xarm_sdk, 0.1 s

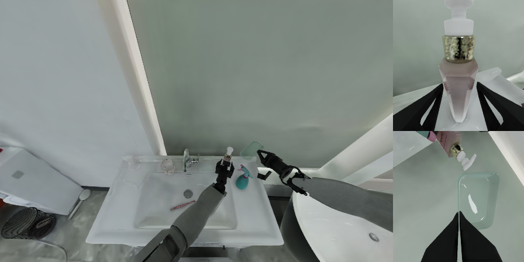R 569 -282 473, 89 37 -26, -14 77 62, 2. L 638 -154 261, 92 -37 -11, -38 -93 0, 65. Base. Camera 159 58 1039, 71 -1 -71, 0 -100 1
right.set_servo_cartesian([569.1, -281.7, 473.3, 112.6, 47.8, 129.6])
right.set_gripper_position(20)
left.set_servo_cartesian([638.4, -154.0, 261.4, 178.1, -83.5, -20.2])
left.set_gripper_position(618)
base.move(0.0, 0.0, 0.0)

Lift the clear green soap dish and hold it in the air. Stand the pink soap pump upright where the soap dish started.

right.set_servo_cartesian([569.0, -281.6, 473.4, 112.4, 47.8, 129.4])
right.set_gripper_position(0)
left.set_servo_cartesian([633.7, -153.5, 271.0, 175.0, -84.5, -17.3])
left.set_gripper_position(662)
base.move(0.0, 0.3, 0.0)
